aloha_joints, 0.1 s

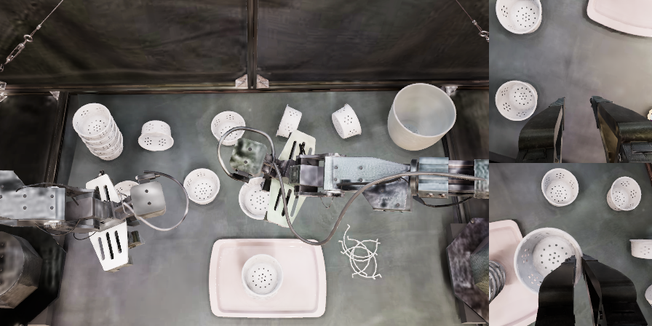R joints -10 5 15 -19 45 17, 136 -21 163, 30 38 -88, 93 -31 18, 2. L joints 9 -25 49 5 46 -13, 55 208 129, 9 -32 -94, -95 -30 1, 28. Camera -172 11 955, 40 1 -92, 0 -100 -1
[0.156, -0.433, 0.857, 0.088, 0.809, -0.225, 0.42, -0.177, 0.095, 0.254, -0.323, 0.778, 0.296, 0.03]

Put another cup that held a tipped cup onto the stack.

[0.259, -0.513, 0.958, 0.082, 0.737, -0.099, 0.43, -0.118, 0.057, 0.263, -0.359, 0.798, 0.310, 0.00]
